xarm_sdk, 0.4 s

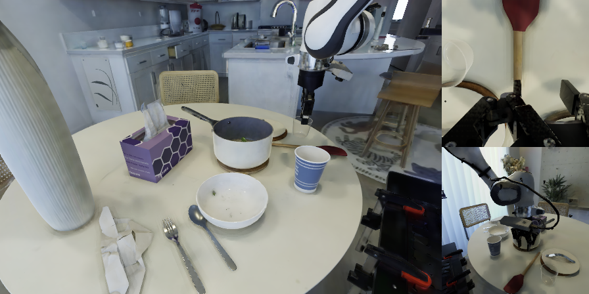R 473 -238 134, -1 -4 -100, -34 94 -3, 45. Camera 300 504 435, 50 -71 -50, -82 -57 -2
arm.set_servo_cartesian([473.3, -238.2, 134.2, -178.2, -1.1, -160.0])
arm.set_gripper_position(444)

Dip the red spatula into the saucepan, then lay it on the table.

arm.set_servo_cartesian([472.0, -257.2, 118.4, -177.3, -0.3, -159.3])
arm.set_gripper_position(437)
